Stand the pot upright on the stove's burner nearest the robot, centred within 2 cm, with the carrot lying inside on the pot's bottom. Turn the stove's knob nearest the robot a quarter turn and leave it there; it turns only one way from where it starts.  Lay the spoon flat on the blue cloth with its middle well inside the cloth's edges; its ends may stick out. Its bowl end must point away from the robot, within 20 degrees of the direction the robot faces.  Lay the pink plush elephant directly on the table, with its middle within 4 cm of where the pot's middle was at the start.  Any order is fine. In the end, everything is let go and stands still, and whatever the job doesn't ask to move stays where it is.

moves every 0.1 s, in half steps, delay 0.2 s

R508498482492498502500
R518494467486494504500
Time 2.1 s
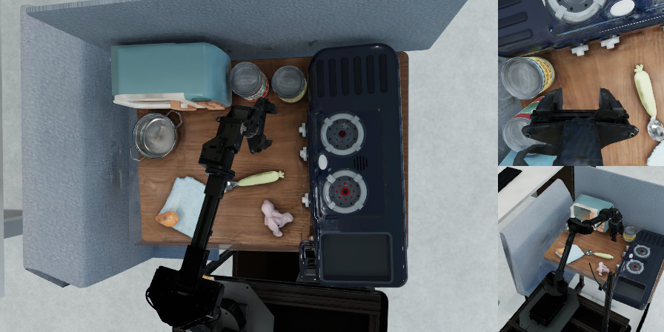C602 R466709264517598508483511402051

R524496452480492507500
R535492442477492508500
R540488436476494507500
R541488434474494506500
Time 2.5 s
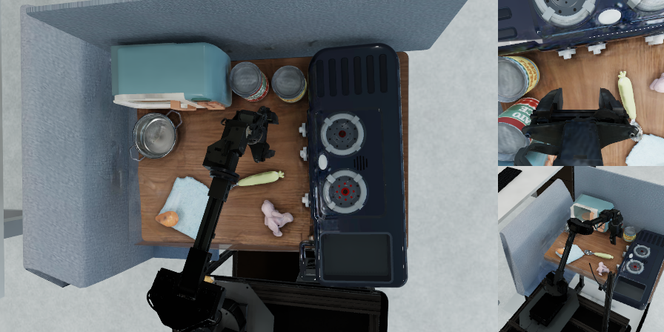C602 R469709255513599494492495400051

R531492457485496503500
R529494456485496506500
R533492441476492510500
R529494456484498505500
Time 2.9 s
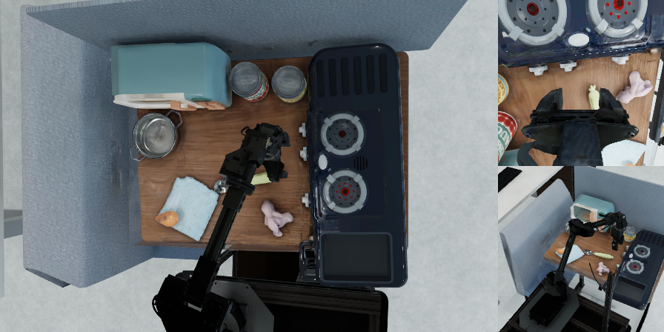C602 R473708245508598479499479402051

R529506456487500502500
R527518444482494504500
R527518444484496505500
R521524462492500502500
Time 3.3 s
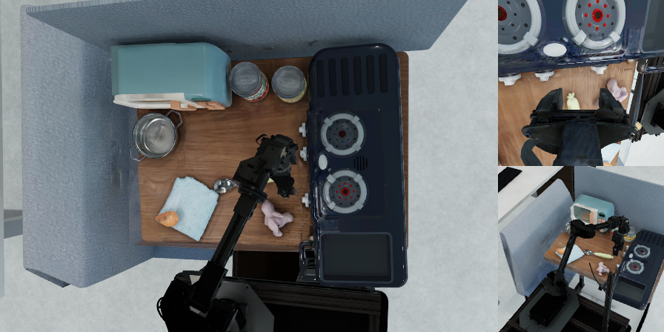C602 R477710235503594467504466406051

R515528476
R512528482
R510526485499498497500
R509520489
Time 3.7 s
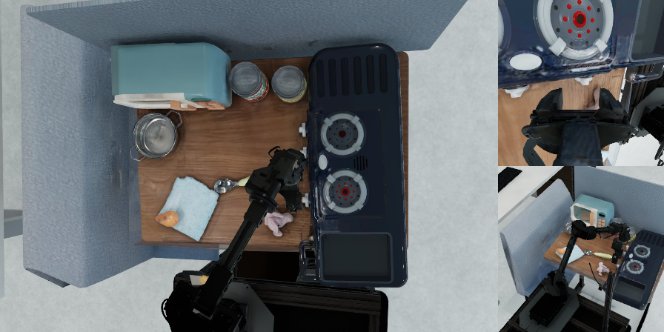C602 R479715229501593462505462407051

R509516491
R509516491
R510516490
R509518489
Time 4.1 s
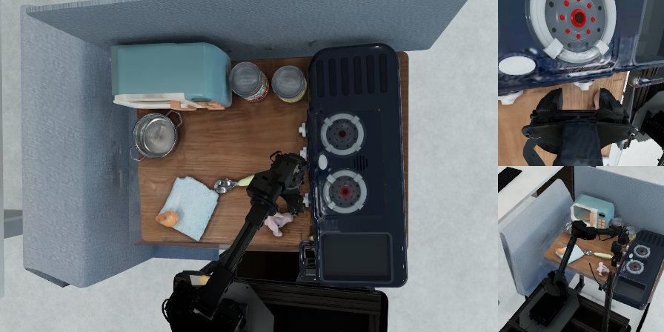C602 R479718228501593463506463407051

R509518489498500499500
R508512493
R509506496
R508504498
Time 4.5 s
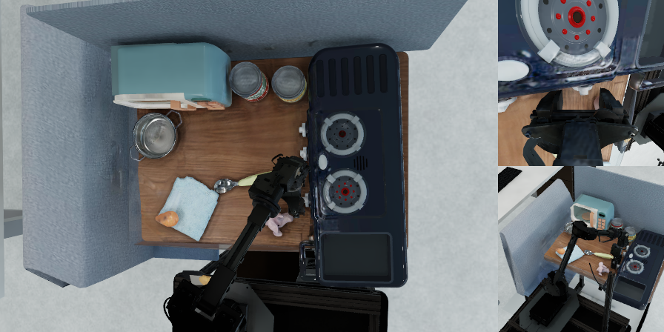C602 R480720227501592462505462408051

R508504498
R508504498
R508504498
R506502497
hold
